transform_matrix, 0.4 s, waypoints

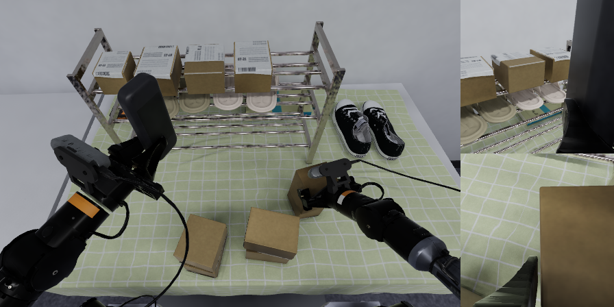R 305 -209 146, 64 19 -75, 28 -96 0, 93. L 257 150 420, 86 -51 0, -51 -86 1, 24. Camera -5 7 749, 58 3 -82, 0 -100 -3
right matrix: 0.715 0.283 0.639 0.305 0.210 -0.959 0.190 -0.209 0.666 -0.002 -0.746 0.146; gripper: 0.093
left matrix: 0.002 -0.510 0.860 0.257 0.008 -0.860 -0.510 0.150 1.000 0.007 0.002 0.420; gripper: 0.024

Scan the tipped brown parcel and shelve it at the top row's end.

right matrix: 0.890 0.288 0.354 0.304 0.265 -0.958 0.111 -0.207 0.371 -0.005 -0.929 0.140
left matrix: 0.015 -0.509 0.860 0.259 0.003 -0.860 -0.509 0.149 1.000 0.010 -0.011 0.418; gripper: 0.000
